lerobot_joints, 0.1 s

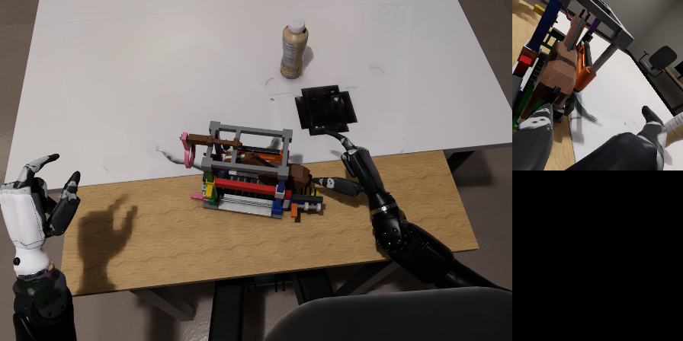R joints -29 -34 44 -1 5 6 -30, 505 -106 139, 49 83 -24, 75 -26 61, 91, tips 0 64 174, -2 166 176, -14 100 120, -32 100 120, -50 102 118. L joints -7 34 17 -23 15 1 7, 420 344 322, 80 -60 1, 36 50 79, 33, tips -1 97 165, -5 146 174, 7 102 116, 26 106 115, 44 111 111. Camera 117 64 872, 44 -3 -90, -8 -100 0
{"right_j1.pos": -28.7, "right_j2.pos": -34.2, "right_j3.pos": 43.6, "right_j4.pos": -1.3, "right_j5.pos": 5.0, "right_j6.pos": 6.2, "right_j7.pos": -30.0, "right_grip.pos": 91, "right_thumb_x.pos": -0.4, "right_thumb_y.pos": 64.4, "right_thumb_z.pos": 174.0, "right_index_x.pos": -1.8, "right_index_y.pos": 166.2, "right_index_z.pos": 176.0, "right_middle_x.pos": -14.3, "right_middle_y.pos": 100.1, "right_middle_z.pos": 119.8, "right_ring_x.pos": -32.0, "right_ring_y.pos": 99.9, "right_ring_z.pos": 119.6, "right_little_x.pos": -50.3, "right_little_y.pos": 102.4, "right_little_z.pos": 118.4, "left_j1.pos": -7.3, "left_j2.pos": 34.1, "left_j3.pos": 16.9, "left_j4.pos": -22.5, "left_j5.pos": 14.7, "left_j6.pos": 1.5, "left_j7.pos": 6.9, "left_grip.pos": 35, "left_thumb_x.pos": -1.4, "left_thumb_y.pos": 96.9, "left_thumb_z.pos": 165.2, "left_index_x.pos": -4.9, "left_index_y.pos": 146.2, "left_index_z.pos": 174.5, "left_middle_x.pos": 7.3, "left_middle_y.pos": 102.1, "left_middle_z.pos": 116.0, "left_ring_x.pos": 26.2, "left_ring_y.pos": 106.3, "left_ring_z.pos": 114.8, "left_little_x.pos": 44.2, "left_little_y.pos": 110.9, "left_little_z.pos": 111.4}

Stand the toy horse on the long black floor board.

{"right_j1.pos": -29.3, "right_j2.pos": -33.0, "right_j3.pos": 44.0, "right_j4.pos": -1.1, "right_j5.pos": 4.6, "right_j6.pos": 7.5, "right_j7.pos": -30.2, "right_grip.pos": 96, "right_thumb_x.pos": -0.4, "right_thumb_y.pos": 64.5, "right_thumb_z.pos": 174.1, "right_index_x.pos": -1.8, "right_index_y.pos": 165.3, "right_index_z.pos": 176.3, "right_middle_x.pos": -14.3, "right_middle_y.pos": 100.1, "right_middle_z.pos": 119.8, "right_ring_x.pos": -32.0, "right_ring_y.pos": 100.0, "right_ring_z.pos": 119.4, "right_little_x.pos": -50.3, "right_little_y.pos": 102.4, "right_little_z.pos": 118.4, "left_j1.pos": -7.3, "left_j2.pos": 34.1, "left_j3.pos": 16.9, "left_j4.pos": -22.5, "left_j5.pos": 14.7, "left_j6.pos": 1.5, "left_j7.pos": 6.9, "left_grip.pos": 40, "left_thumb_x.pos": -1.4, "left_thumb_y.pos": 97.4, "left_thumb_z.pos": 165.0, "left_index_x.pos": -4.8, "left_index_y.pos": 145.7, "left_index_z.pos": 174.4, "left_middle_x.pos": 7.3, "left_middle_y.pos": 102.1, "left_middle_z.pos": 116.0, "left_ring_x.pos": 26.2, "left_ring_y.pos": 106.3, "left_ring_z.pos": 114.8, "left_little_x.pos": 44.2, "left_little_y.pos": 110.9, "left_little_z.pos": 111.4}
